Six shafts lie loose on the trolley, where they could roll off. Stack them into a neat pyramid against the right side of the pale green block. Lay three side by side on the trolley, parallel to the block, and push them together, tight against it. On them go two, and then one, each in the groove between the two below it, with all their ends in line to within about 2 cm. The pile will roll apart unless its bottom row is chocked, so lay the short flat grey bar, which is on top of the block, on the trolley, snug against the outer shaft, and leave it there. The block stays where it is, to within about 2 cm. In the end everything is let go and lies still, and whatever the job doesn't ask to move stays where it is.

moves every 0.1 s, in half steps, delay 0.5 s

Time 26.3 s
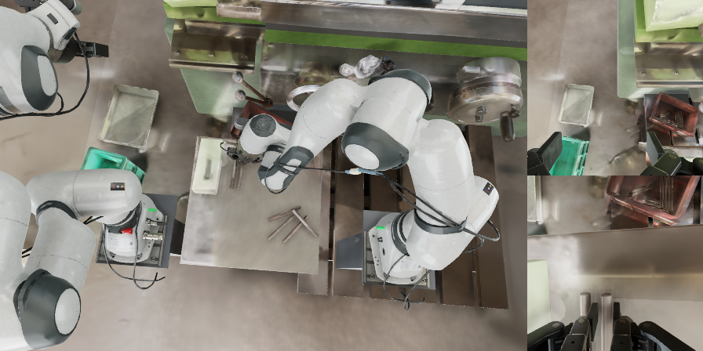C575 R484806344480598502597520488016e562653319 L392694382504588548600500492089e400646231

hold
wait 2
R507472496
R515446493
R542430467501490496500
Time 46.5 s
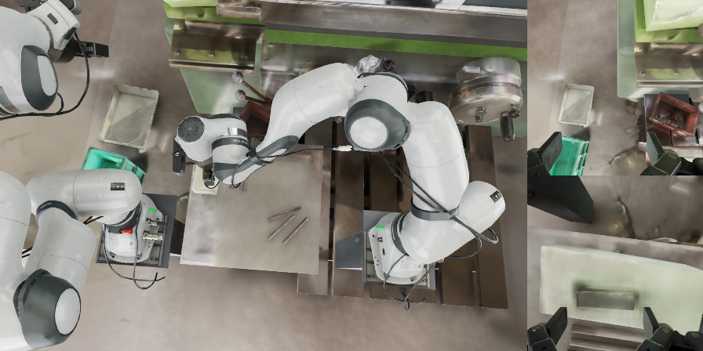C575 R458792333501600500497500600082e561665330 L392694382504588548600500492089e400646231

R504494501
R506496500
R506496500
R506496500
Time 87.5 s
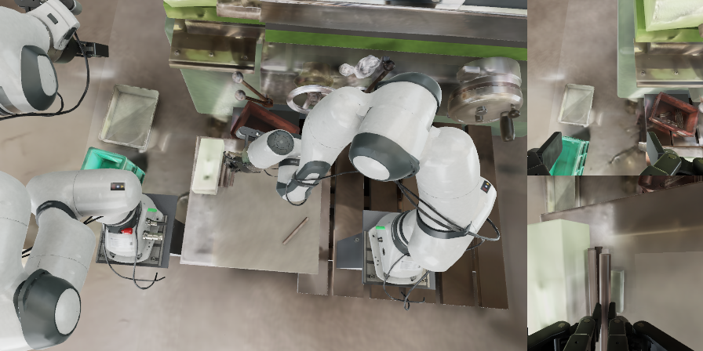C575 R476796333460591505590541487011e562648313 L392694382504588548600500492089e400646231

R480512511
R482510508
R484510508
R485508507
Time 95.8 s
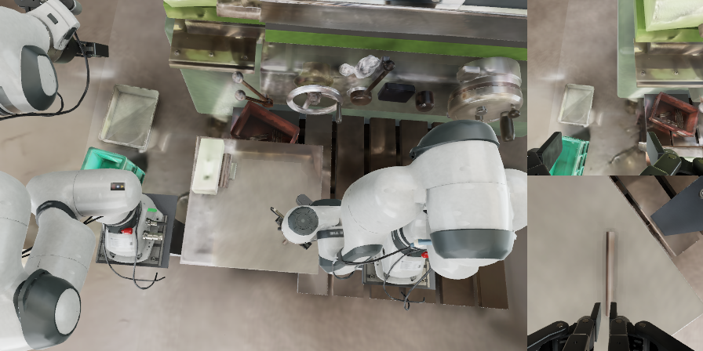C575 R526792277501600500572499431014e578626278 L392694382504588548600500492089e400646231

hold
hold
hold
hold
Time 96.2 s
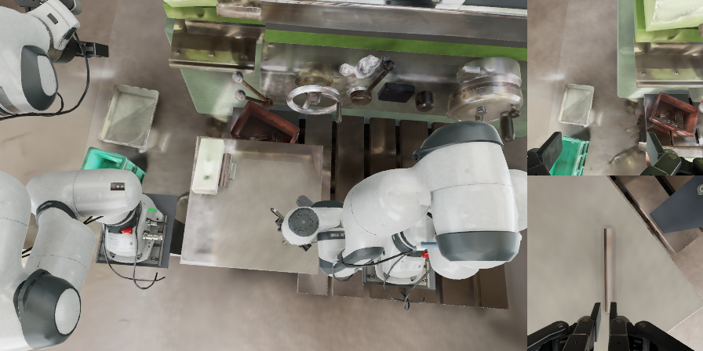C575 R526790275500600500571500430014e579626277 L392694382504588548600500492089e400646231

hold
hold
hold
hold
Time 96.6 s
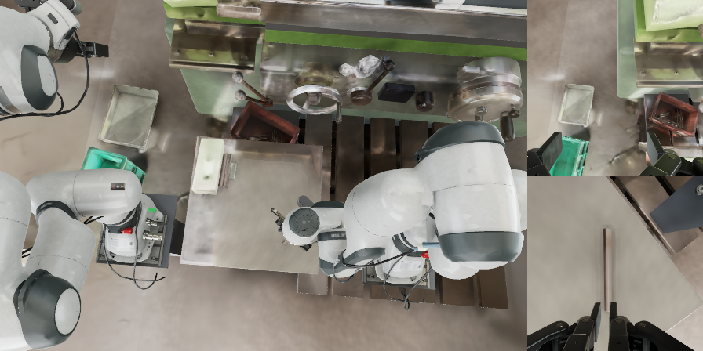C575 R526790275500600500572500430014e580625277 L392694382504588548600500492089e400646231

hold
hold
hold
hold
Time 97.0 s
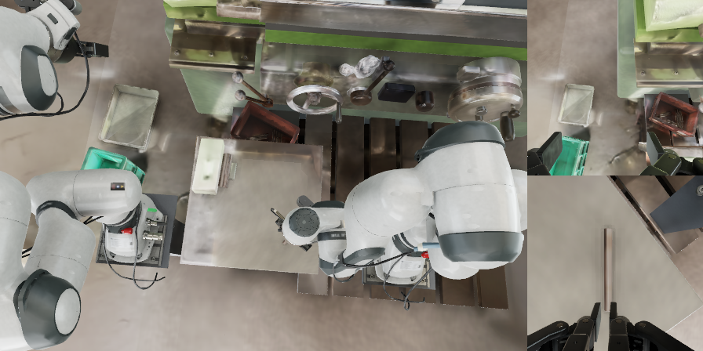C575 R526790275500600500572500431014e580626277 L392694382504588548600500492089e400646231

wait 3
R511518515500500500513
R522534528500500500513
R528550533501500502510
R527554531
R524554522
R514538510
R504532501
R499526496
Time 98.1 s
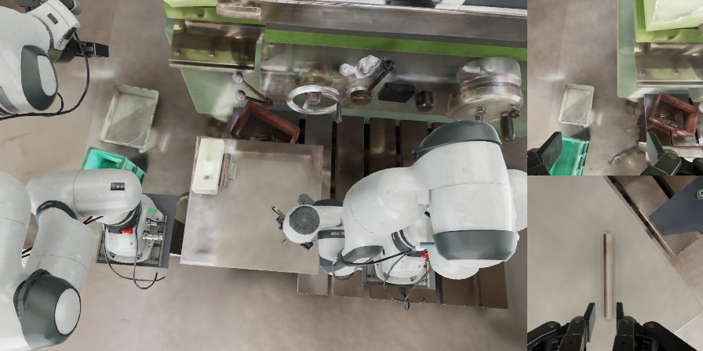C575 R529793278501600500571499430027e577627278 L392694382504588548600500492089e400646231

R494524494
R491518492
R489518493
R487520494
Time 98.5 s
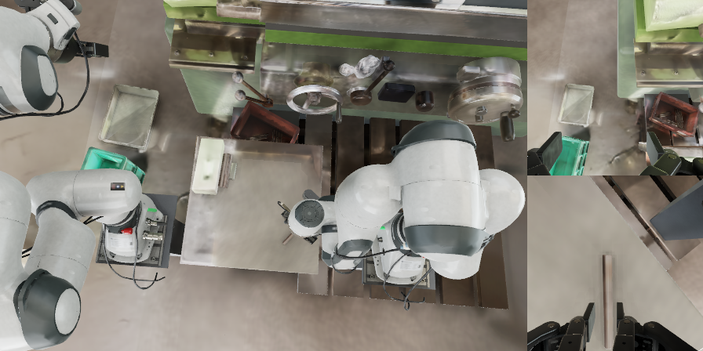C575 R532800282502600500571499429027e570631280 L392694382504588548600500492089e400646231

R487516494
R487514494
R489512493
R489512493
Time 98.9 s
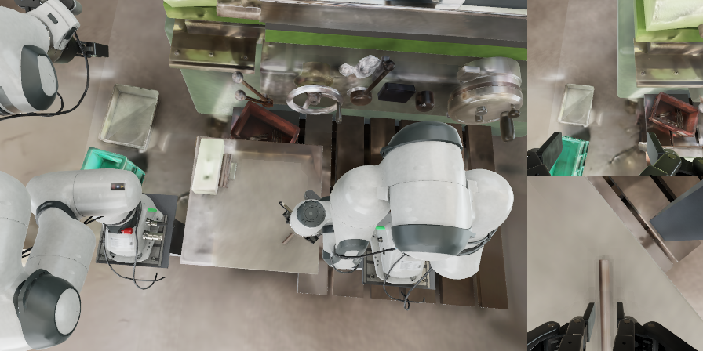C575 R533803282502600500571499429027e566633280 L392694382504588548600500492089e400646231

R489512493
R489508493
R489506493
R489504493
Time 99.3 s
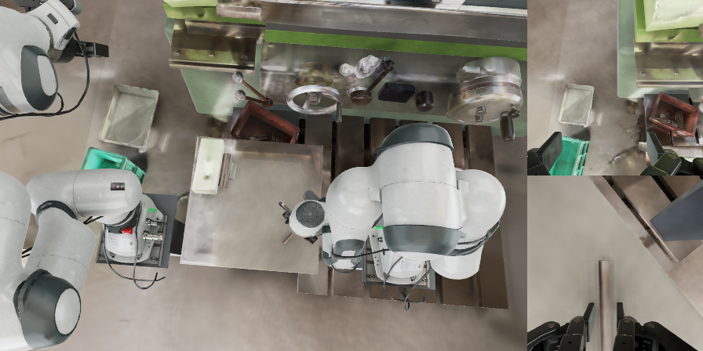C575 R533805282502600500571499429027e564635280 L392694382504588548600500492089e400646231

R489502491
R489500491
R491500492
R494500494
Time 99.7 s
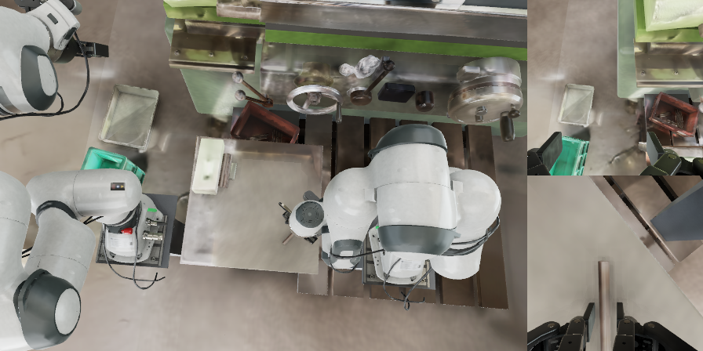C575 R533806282502600500571499429027e562636280 L392694382504588548600500492089e400646231

R497500497
hold
hold
hold
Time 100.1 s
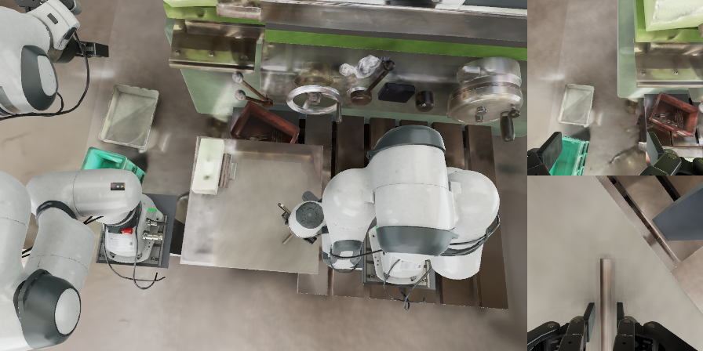C575 R532806282500600500572500431027e562636280 L392694382504588548600500492089e400646231

hold
R502500499499502498473
R502500499499500498473
R502500499499500498477
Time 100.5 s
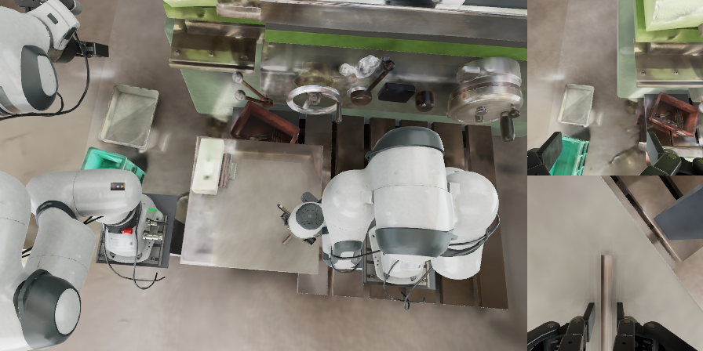C575 R532806281500600500572500431027e562636280 L392694382504588548600500492089e400646231

R502500499499500498487
R502500499499500498489
R502500499499500498489
R502500499499500498489
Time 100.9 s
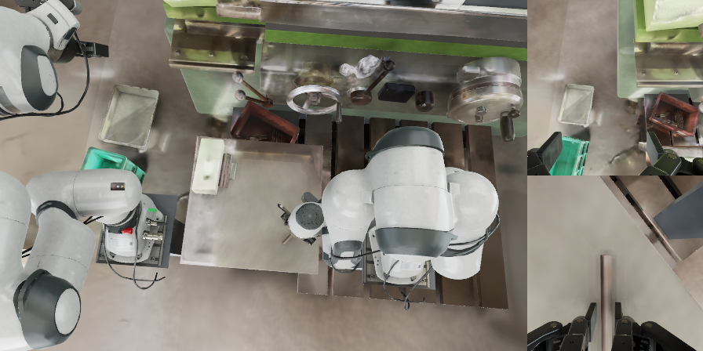C575 R532806281500600500572500430013e562636280 L392694382504588548600500492089e400646231

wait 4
R502474499
R500448500
R483424518499494504490
R462404538499488511490
R447414557501480516490
R442434572504476518490
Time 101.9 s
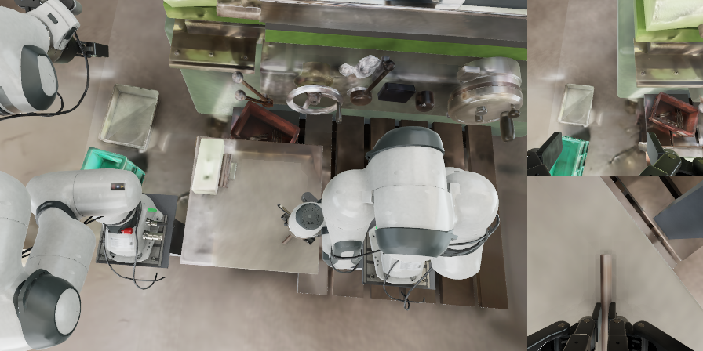C575 R531806281500600500572500430012e563635280 L392694382504588548600500492089e400646231

R441456576506472517490
R458476550504478511490
R452484547504476513490
R444488548505476515490
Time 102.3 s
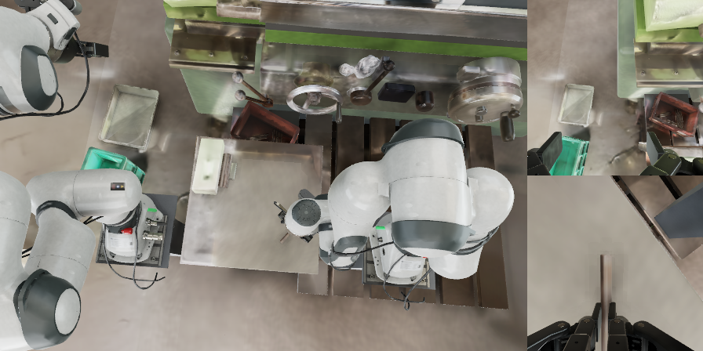C575 R526798284498600499574501433012e569632283 L392694382504588548600500492089e400646231

R432490556506472517490
R443494544503478514490
R440496549503478516490
R435496551504476518490
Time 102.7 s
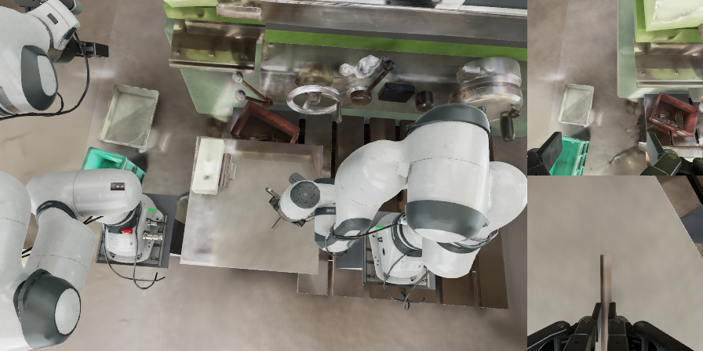C575 R519793295491600501580508440012e574629287 L392694382504588548600500492089e400646231

R427496558504472520490
R440498541503478516490
R437498544505478515490
R433496545506476517490
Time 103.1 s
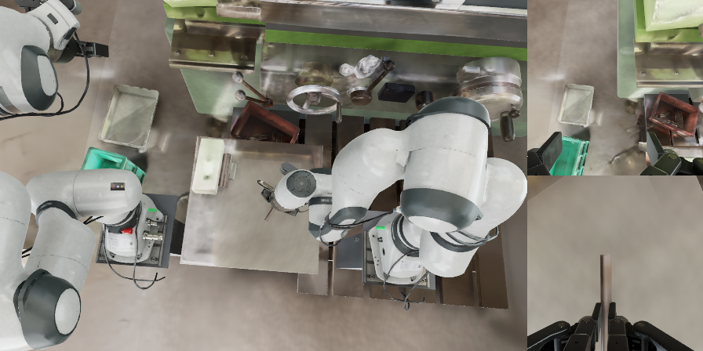C575 R512791303486599503585514448012e574630291 L392694382504588548600500492089e400646231

R422494551507472521490
R437496540506478517490
R437496544506478517490
R431496546506476517490
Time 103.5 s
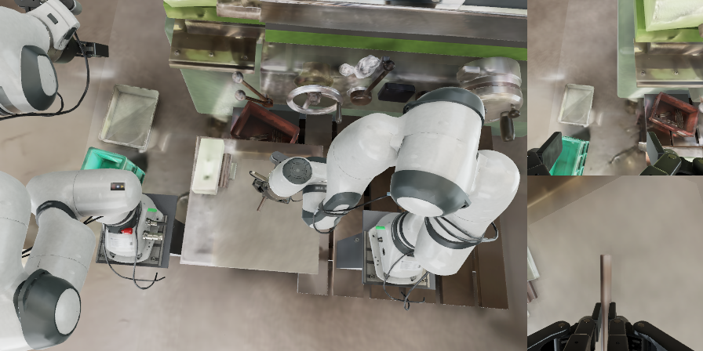C575 R504790311480598503588520457012e572632297 L392694382504588548600500492089e400646231

R421494554509474520490
R436496542506478517490
R432500544506478517490
R427502541508478516490
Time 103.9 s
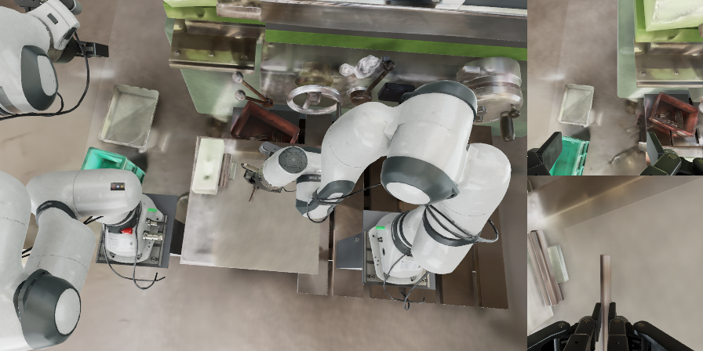C575 R496789319473596505590527467012e571635302 L392694382504588548600500492089e400646231

R422502545508476518490
R419516535506480517490
R425530523504484513490
R434534511502488512490
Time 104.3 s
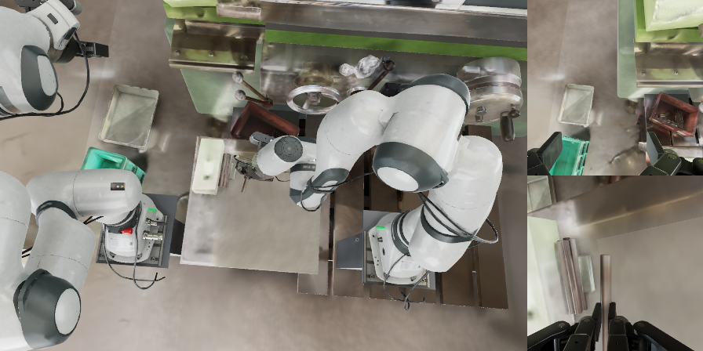C575 R488788327467594505591533476012e569638308 L392694382504588548600500492089e400646231

R443538500501490510490
R452534495501492508490
R458530493501494508490
R465524495503494508490
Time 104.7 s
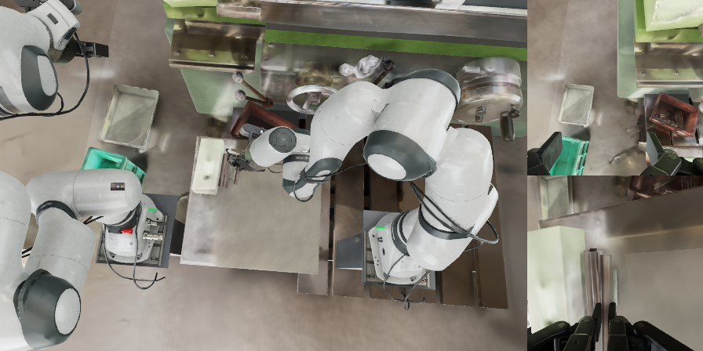C575 R480789335462592506591538484012e567643313 L392694382504588548600500492089e400646231

R470520497502494506490
R474518498504496505490
R478514497504496505490
R480512496504496505490
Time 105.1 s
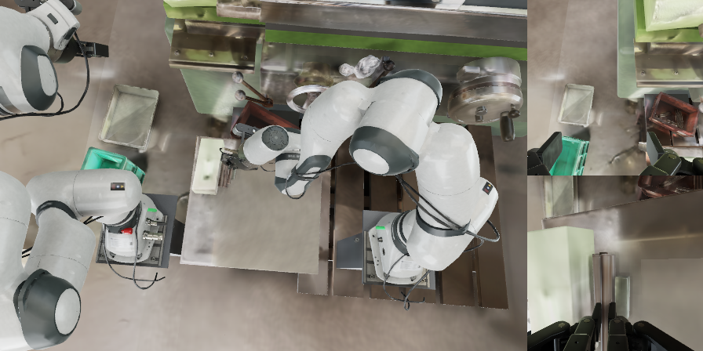C575 R474795335461592505591539486012e563649316 L392694382504588548600500492089e400646231

R481510494502496506490
R482508496502496506490
R482508497502498506490
R484506495502498506490
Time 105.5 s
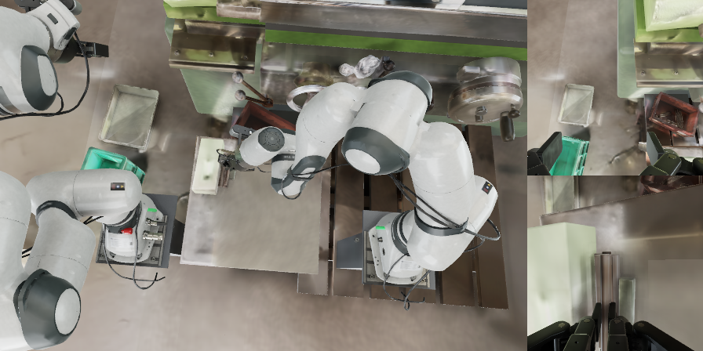C575 R472798336461592505591539486012e561652317 L392694382504588548600500492089e400646231

R485504494502498506490
R485502494502498506490
R487500494502498506490
R488498496503498508490
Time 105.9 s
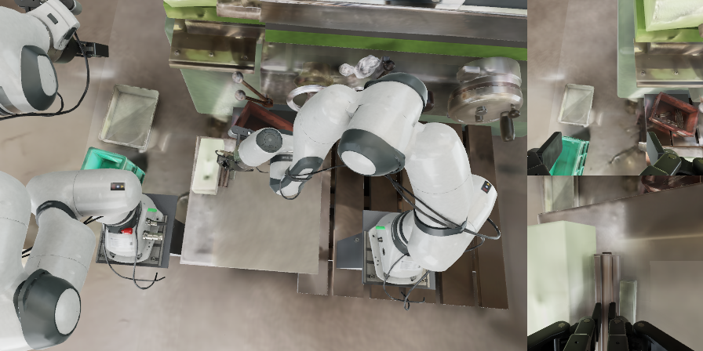C575 R471799336461592505591539487012e559653317 L392694382504588548600500492089e400646231

R490498495502498506490
R494500496
hold
hold
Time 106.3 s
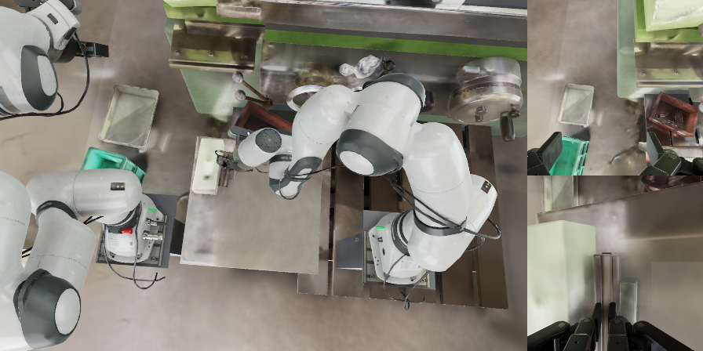C575 R471800336461592505591540487012e559654317 L392694382504588548600500492089e400646231

hold
R503500501
R503500501
R502500499
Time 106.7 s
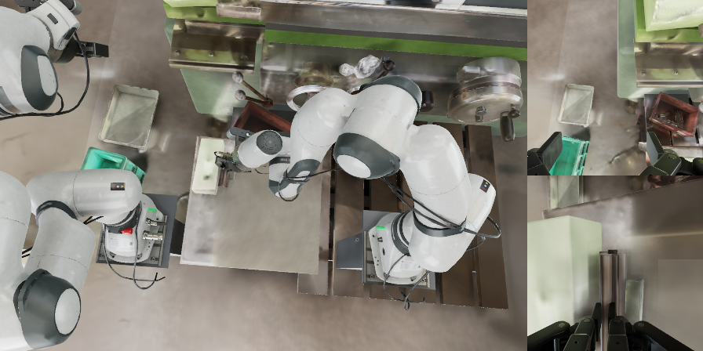C575 R469800335458591505590542488012e558655316 L392694382504588548600500492089e400646231

hold
R502500499500500500514
hold
hold
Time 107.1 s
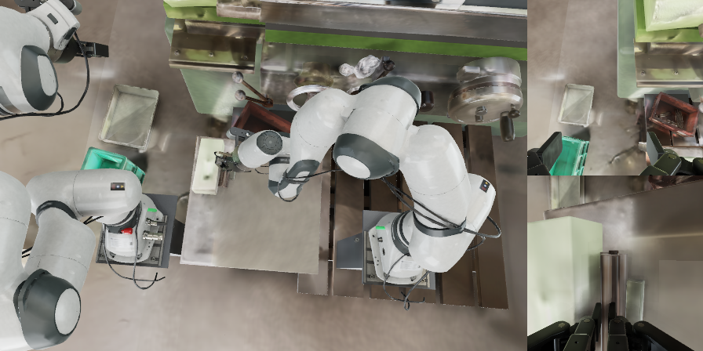C575 R469800335458591505590542488012e557655316 L392694382504588548600500492089e400646231

R504500499499500498494
R502500499500500500489
R502500499499500498492
hold
hold
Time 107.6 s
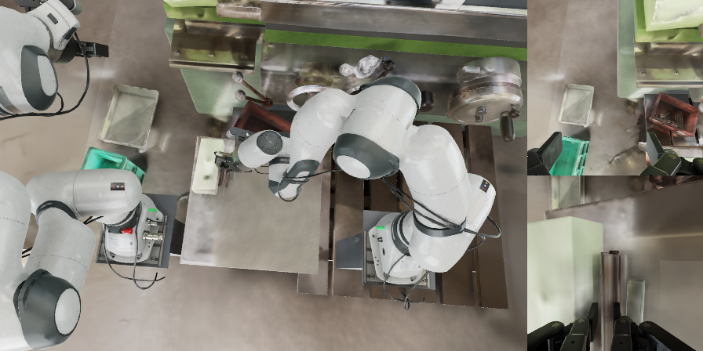C575 R469800335458591505590542488026e557655316 L392694382504588548600500492089e400646231

hold
hold
hold
hold
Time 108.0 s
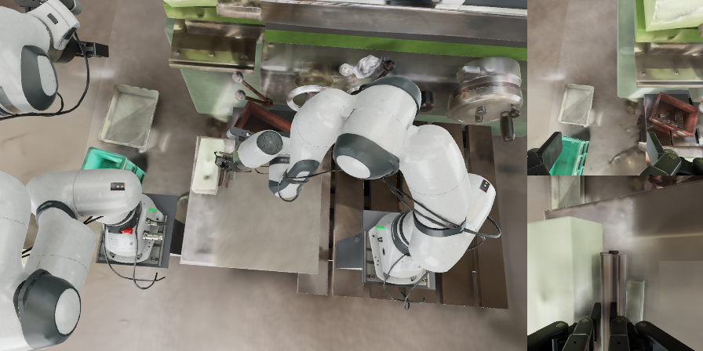C575 R469800335458591505590542488014e558655316 L392694382504588548600500492089e400646231

hold
R512488498
R522478497
R540456495
R556438492
R582420487501498497500
R604410482500498494500
R618428482499498485500
R627446481499498479500
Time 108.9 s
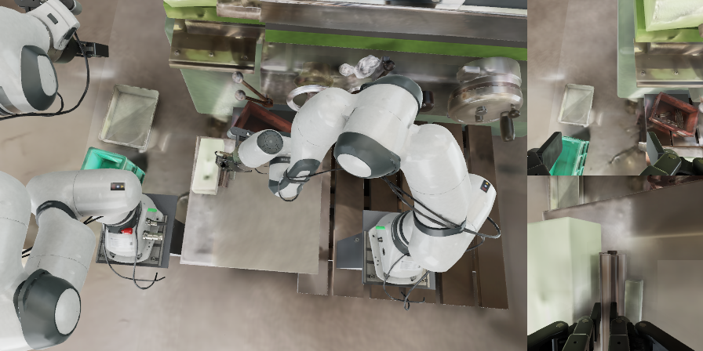C575 R470799335458591505590542487014e560653316 L392694382504588548600500492089e400646231

R625464482500498475500
R592478484500498481500
R585482484500498481500
R582486486501498483500
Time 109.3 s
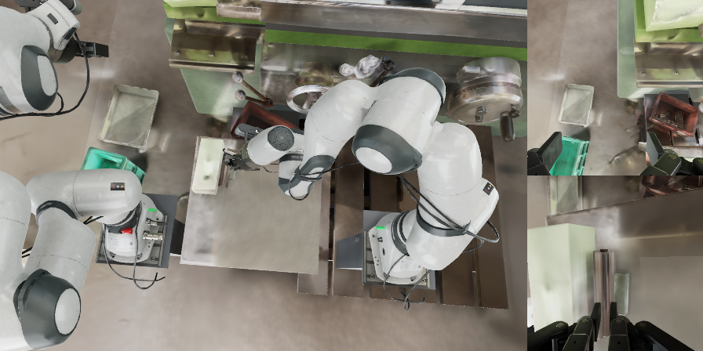C575 R480790334460592504591540487014e568645316 L392694382504588548600500492089e400646231

R580486488501498483500
R573486493501498485500
R556484496503500489500
R546484498501500491500
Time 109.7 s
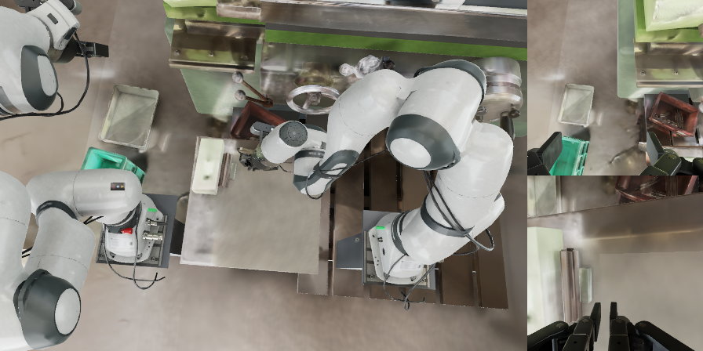C575 R495787332471596502595530487014e579637315 L392694382504588548600500492089e400646231

R537486496501502491500
R531486498502502493500
R527488499502502493500
R523488501
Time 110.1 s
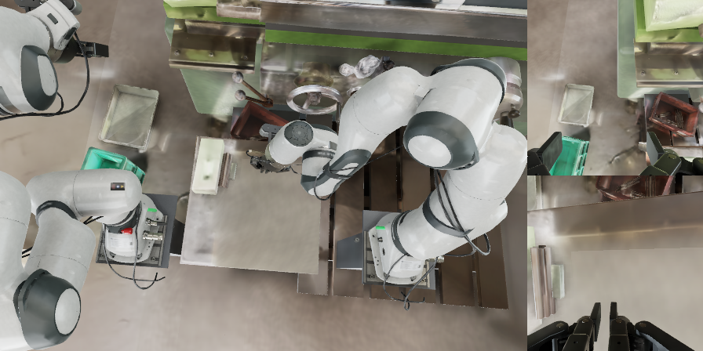C575 R506786330479598501597521488014e584633314 L392694382504588548600500492089e400646231

R522486501503500495500
R522486501
R520486502503502495500
R513488502
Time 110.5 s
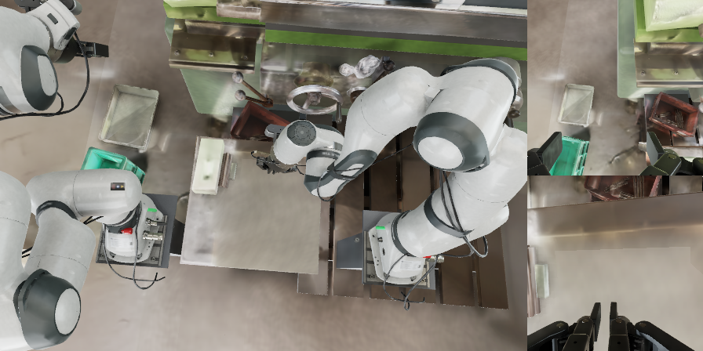C575 R511786330483599500598517488014e587632312 L392694382504588548600500492089e400646231

R508488504
R503488503
R501488504
R499488504
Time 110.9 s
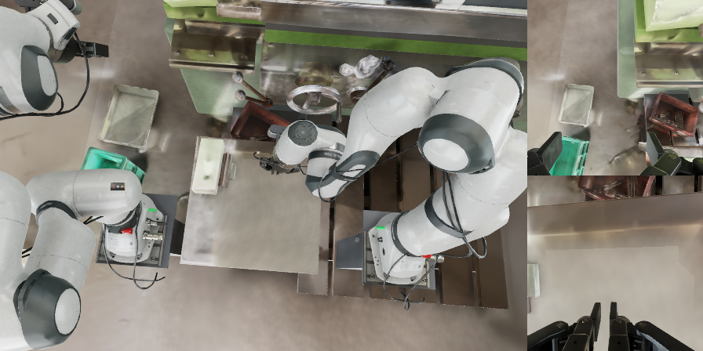C575 R514786329486599500598514488014e588631311 L392694382504588548600500492089e400646231

R500488506
R499490504
R499492504
R501496502
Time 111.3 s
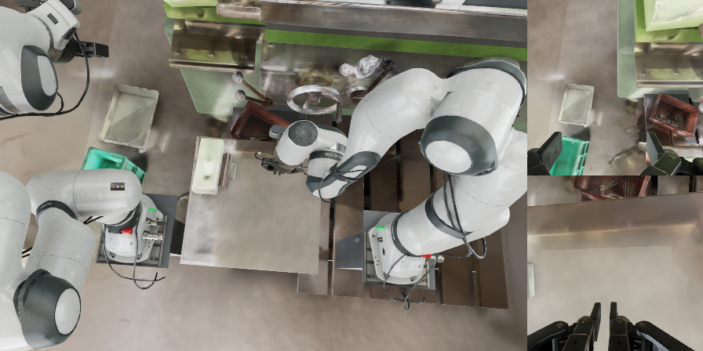C575 R515786329487599500598513488014e589630310 L392694382504588548600500492089e400646231

hold
hold
hold
hold
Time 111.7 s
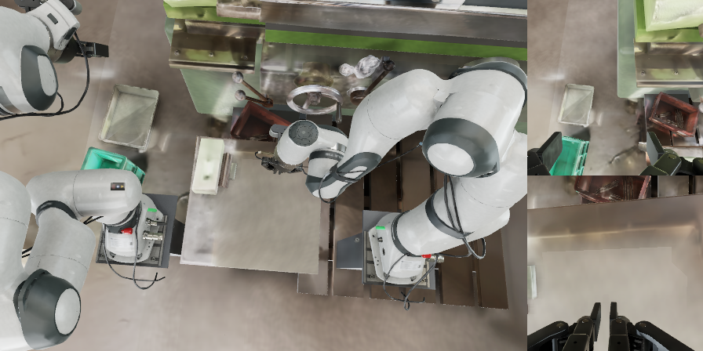C575 R515784329487599501598513487014e589629309 L392694382504588548600500492089e400646231

hold
hold
hold
hold
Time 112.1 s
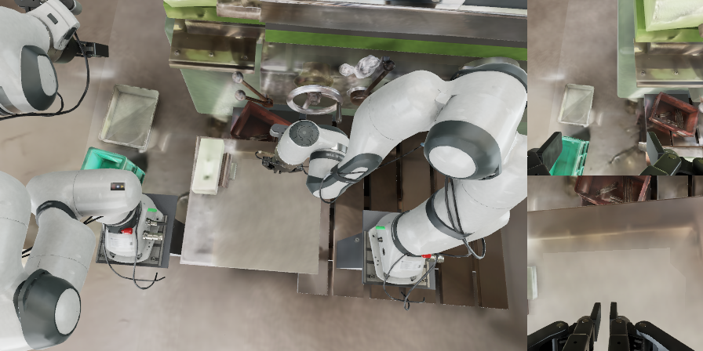C575 R515784330487599502598513487014e589629308 L392694382504588548600500492089e400646231

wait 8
R501490497499500498540
R506478498497500492540
R510468499499498490540
R514460504500498487540
R514466510503498489540
R512474511504500492540
R510482511504500494534
R509488510504500494525
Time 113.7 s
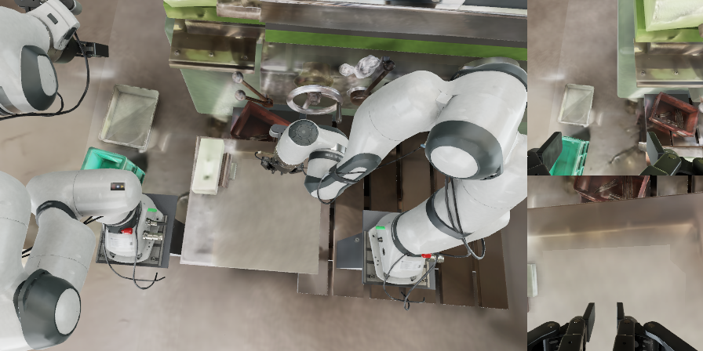C575 R515783328488599499598511487037e590628308 L392694382504588548600500492089e400646231

R509490510503500495516
R508490510503500497506
R505490509
R503492508
